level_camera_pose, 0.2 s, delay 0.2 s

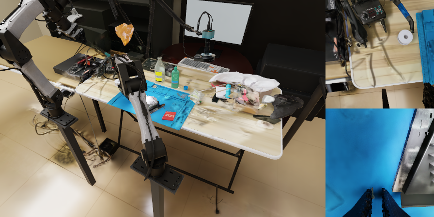R -187 685 856, 12 99 2, 65 -6 -76, 13. L -442 385 978, 26 87 42, 84 1 -54, 94. Camera 702, 0 66 75, 100 0 0
R453671464512599502565494424013 L389596495526587542584501446094

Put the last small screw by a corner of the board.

R457647461514599509565498424016
